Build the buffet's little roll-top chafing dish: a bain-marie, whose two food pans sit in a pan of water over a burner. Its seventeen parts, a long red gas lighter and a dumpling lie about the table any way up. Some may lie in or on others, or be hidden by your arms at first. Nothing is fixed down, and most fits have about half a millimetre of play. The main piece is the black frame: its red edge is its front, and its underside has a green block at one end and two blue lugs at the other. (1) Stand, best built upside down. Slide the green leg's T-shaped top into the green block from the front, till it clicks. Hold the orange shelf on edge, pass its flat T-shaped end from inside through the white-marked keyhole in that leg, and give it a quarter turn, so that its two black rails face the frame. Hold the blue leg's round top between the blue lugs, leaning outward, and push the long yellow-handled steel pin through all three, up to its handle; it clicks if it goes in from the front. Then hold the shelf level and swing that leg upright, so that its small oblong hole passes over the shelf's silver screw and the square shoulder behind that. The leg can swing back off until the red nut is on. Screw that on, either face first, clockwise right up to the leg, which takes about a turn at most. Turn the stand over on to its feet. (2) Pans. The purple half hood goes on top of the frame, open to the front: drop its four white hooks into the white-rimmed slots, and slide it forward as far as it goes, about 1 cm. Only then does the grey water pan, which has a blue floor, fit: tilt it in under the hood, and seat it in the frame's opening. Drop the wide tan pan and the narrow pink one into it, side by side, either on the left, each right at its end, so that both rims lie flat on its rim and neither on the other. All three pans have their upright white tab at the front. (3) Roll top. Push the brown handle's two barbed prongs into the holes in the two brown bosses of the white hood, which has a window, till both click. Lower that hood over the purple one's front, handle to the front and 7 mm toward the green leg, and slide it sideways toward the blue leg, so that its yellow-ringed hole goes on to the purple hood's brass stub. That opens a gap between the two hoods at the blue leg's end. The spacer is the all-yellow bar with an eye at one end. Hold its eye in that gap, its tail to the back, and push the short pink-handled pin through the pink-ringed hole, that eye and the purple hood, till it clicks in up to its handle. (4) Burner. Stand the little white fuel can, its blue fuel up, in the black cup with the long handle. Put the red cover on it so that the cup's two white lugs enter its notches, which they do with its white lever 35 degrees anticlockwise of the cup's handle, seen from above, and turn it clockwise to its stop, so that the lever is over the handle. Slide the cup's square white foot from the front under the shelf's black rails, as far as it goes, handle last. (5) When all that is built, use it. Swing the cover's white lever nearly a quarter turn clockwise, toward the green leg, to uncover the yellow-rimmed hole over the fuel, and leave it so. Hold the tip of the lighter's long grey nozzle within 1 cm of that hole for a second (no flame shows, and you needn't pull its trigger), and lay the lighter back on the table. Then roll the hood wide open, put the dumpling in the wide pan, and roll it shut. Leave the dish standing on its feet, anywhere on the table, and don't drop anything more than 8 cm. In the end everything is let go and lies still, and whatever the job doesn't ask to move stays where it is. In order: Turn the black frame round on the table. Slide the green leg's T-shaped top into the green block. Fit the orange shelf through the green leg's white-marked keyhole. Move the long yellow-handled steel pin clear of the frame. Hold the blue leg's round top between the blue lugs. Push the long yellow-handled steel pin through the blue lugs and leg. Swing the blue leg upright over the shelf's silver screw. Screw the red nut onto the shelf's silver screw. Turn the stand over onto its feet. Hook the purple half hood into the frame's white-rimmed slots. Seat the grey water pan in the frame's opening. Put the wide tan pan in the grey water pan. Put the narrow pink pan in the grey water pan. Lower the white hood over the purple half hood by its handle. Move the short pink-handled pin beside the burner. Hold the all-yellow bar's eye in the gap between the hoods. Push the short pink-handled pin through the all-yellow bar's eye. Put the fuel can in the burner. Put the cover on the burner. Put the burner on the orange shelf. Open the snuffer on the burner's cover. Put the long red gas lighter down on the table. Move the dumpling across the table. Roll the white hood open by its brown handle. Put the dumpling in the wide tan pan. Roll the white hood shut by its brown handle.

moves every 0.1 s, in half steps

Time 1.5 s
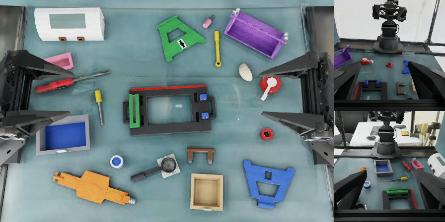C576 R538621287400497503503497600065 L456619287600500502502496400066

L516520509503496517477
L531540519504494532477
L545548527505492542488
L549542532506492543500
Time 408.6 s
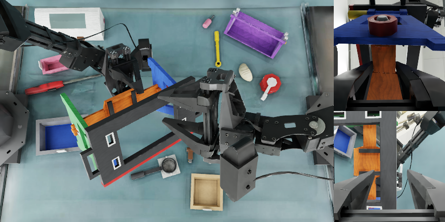C576 R494616279407531521490424564043 L486645293557452433495417555029

R500496500 L495500494
R500496500 L495500497
R500496500 L497500498
L497500498
R500496500 L497500498
L497500498
L497500498
hold
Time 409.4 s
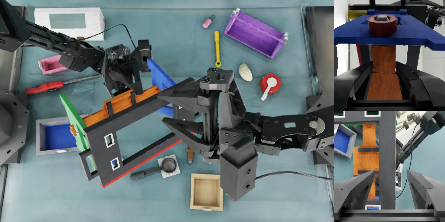C576 R494616279407530521490424564043 L486645292557452433496417556029

R500496500
hold
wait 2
R487508501502502504500
R477514501505504506500
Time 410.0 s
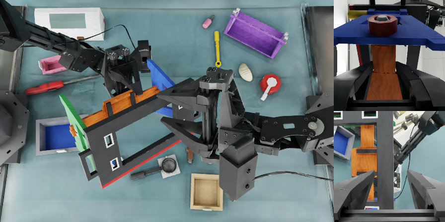C576 R493615279407528522492424564043 L486645292557452433496417556029

R472522502509502504500
R476520500508502503500
R483514500506502502500
R484510501
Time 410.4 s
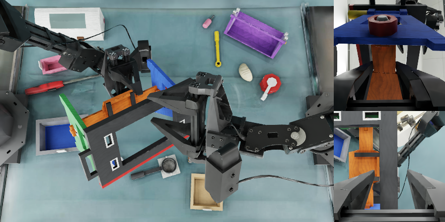C576 R490618279406525524494421561043 L486645292557452433496417556029

R484508501
R482508505
R483508507
R484510506
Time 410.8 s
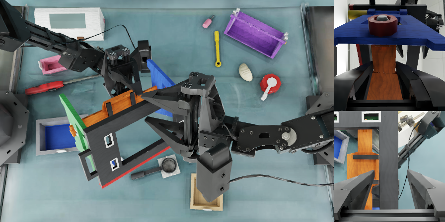C576 R487618280406525525495421561043 L486645292557452433496417556029

R489508502
R494506501
R497504500
R499504502
R499504502
R499504502
R499504502
R498504499
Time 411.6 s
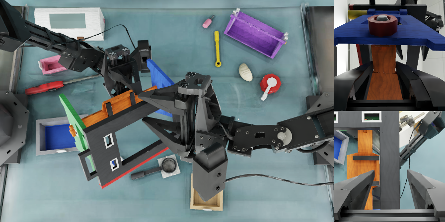C576 R486619280406525524495421561043 L486645292556452433496417556029

R498504499
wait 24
R499502502
R497502500
R499502502
